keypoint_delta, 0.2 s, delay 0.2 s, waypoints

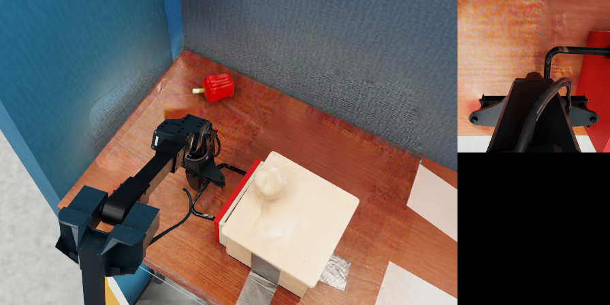R -51 842 431, 0 100 0, 85 0 -52, 0. Camera 879, 0 87 50, 100 0 0

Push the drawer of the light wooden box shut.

R518498490501500498501500498
